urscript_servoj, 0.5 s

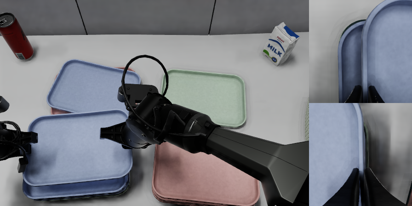R joints 52 113 -84 -3 46 51, 279 49 105, 23 25 -94, 7 -97 -24, 4. L joints 12 80 -38 -20 45 14, 259 282 103, 20 -22 -95, 9 -96 25, 5. Camera 16 -11 724, 50 1 -87, -1 -100 -1
servoj([0.9042, 1.9682, -1.4676, -0.0470, 0.8076, 0.8898]) # right
rq_move(244) # right
servoj([0.2152, 1.3968, -0.6684, -0.3547, 0.7796, 0.2378]) # left
rq_move(243) # left

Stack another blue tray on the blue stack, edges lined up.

servoj([0.9455, 1.9821, -1.4455, -0.0734, 0.7692, 0.9420]) # right
rq_move(255) # right
servoj([0.2644, 1.3782, -0.6098, -0.3692, 0.7530, 0.3044]) # left
rq_move(255) # left
